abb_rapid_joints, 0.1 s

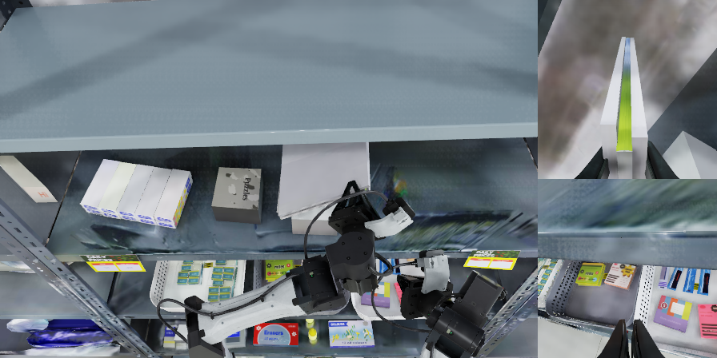R joints -36 42 74 -87 -50 -29, 160 -187 339, 75 40 -53, 29 -91 -28, 6. L joints -75 91 106 -6 -74 67, 249 -76 539, 100 -1 5, 4 -54 -84, 20. Camera -254 1 1240, 60 10 -79, 6 -99 -8
T_ROB_R: MoveAbsJ [-36.3,41.8,73.9,-87.2,-50.2,-28.5], vmax, fine, tool0;
T_ROB_R: g_MoveTo 5.9;
T_ROB_L: MoveAbsJ [-75.1,90.6,106.4,-5.8,-74.4,66.7], vmax, fine, tool0;
T_ROB_L: g_MoveTo 19.5;

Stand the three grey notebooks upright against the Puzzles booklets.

T_ROB_R: MoveAbsJ [-26.0,46.3,81.7,-86.8,-53.5,-28.4], vmax, fine, tool0;
T_ROB_R: g_MoveTo 5.3;
T_ROB_L: MoveAbsJ [-73.1,84.6,107.6,-9.0,-72.4,55.0], vmax, fine, tool0;
T_ROB_L: g_MoveTo 0.0;
